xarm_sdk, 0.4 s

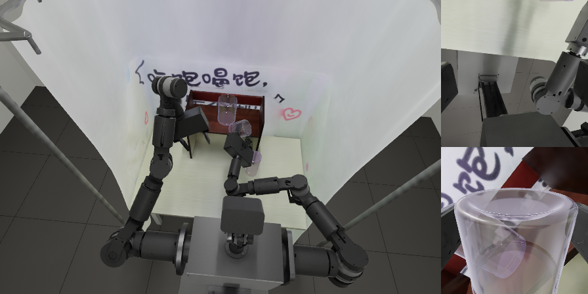R 562 -19 367, 99 -15 -4, -12 -64 -76, 72. L 388 174 479, -6 -35 -93, 24 -91 33, 85. Camera -183 49 1310, 56 3 -83, 9 -100 2
right.set_servo_cartesian([561.7, -19.0, 366.7, -92.7, -40.7, -96.6])
right.set_gripper_position(712)
left.set_servo_cartesian([388.0, 174.2, 478.8, 160.5, 8.0, 12.0])
left.set_gripper_position(845)

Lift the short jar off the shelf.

right.set_servo_cartesian([527.5, -0.8, 341.5, -95.1, -10.7, -93.5])
right.set_gripper_position(674)
left.set_servo_cartesian([387.9, 174.1, 478.7, 160.5, 8.0, 11.9])
left.set_gripper_position(849)
